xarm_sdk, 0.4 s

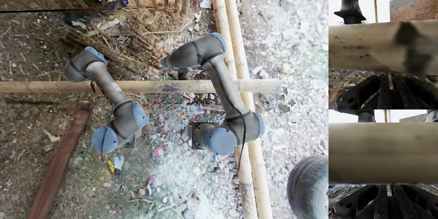R 318 -144 136, -99 2 14, 1 100 -6, 9. L 343 545 101, -99 -13 4, -14 99 -5, 9. Camera 88 -20 1159, 9 2 -100, 1 -100 -2
right.set_servo_cartesian([317.9, -144.3, 135.7, -21.9, -81.4, 21.1])
right.set_gripper_position(85)
left.set_servo_cartesian([343.1, 545.3, 101.3, -49.9, -86.4, 57.6])
left.set_gripper_position(83)

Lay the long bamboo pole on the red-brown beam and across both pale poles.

right.set_servo_cartesian([317.7, -143.9, 135.6, -17.6, -81.2, 16.9])
right.set_gripper_position(81)
left.set_servo_cartesian([343.7, 546.6, 113.4, -35.9, -85.5, 43.7])
left.set_gripper_position(88)
